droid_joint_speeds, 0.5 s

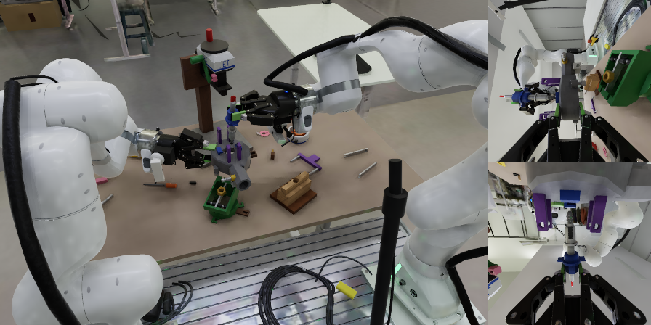R joints -3 -16 29 -143 111 103 47, 358 40 320, -6 100 2, -100 -6 -7, 29. L joints -4 17 -3 -124 -72 77 -126, 388 97 170, -48 -88 -1, 0 1 -100, 41. Camera -397 231 834, 72 -21 -66, -28 -96 0

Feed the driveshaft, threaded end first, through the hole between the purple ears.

[0.00, 0.07, 0.03, 0.04, 0.00, 0.05, 0.06, 1.00, 0.00, 0.00, 0.00, 0.00, 0.00, 0.00, 0.00, 0.99]
